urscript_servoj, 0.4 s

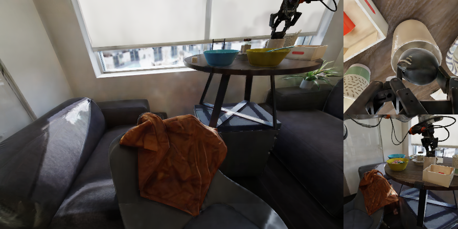R joints -9 40 -40 -59 27 106 -9, 661 -429 129, 20 -13 -97, 56 83 0, 49. Camera 191 530 144, 77 -42 -49, -50 -86 -5
servoj([-0.1603, 0.6904, -0.7061, -1.0355, 0.4711, 1.8549, -0.1522])
rq_move(109)

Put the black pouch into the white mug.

servoj([-0.1210, 0.6577, -0.7129, -1.1413, 0.4658, 1.9420, -0.1712])
rq_move(228)
